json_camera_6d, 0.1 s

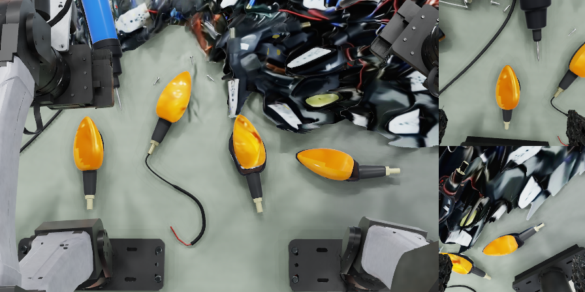R 235 -77 723, 0 20 98, 78 62 -13, 93. L -189 -66 761, 0 11 99, 100 -7 0, 91. Camera 882, -1 -20 -98
{"right": {"position": [0.235, -0.077, 0.723], "rotation": [0.628, -0.762, 0.156, 0.778, 0.615, -0.126], "gripper": 0.093}, "left": {"position": [-0.189, -0.066, 0.761], "rotation": [-0.069, -0.992, 0.108, 0.998, -0.069, 0.004], "gripper": 0.091}}

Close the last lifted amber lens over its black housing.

{"right": {"position": [0.234, -0.067, 0.715], "rotation": [0.623, -0.763, 0.172, 0.782, 0.610, -0.130], "gripper": 0.094}, "left": {"position": [-0.185, -0.067, 0.725], "rotation": [-0.061, -0.977, 0.202, 0.998, -0.063, -0.004], "gripper": 0.094}}
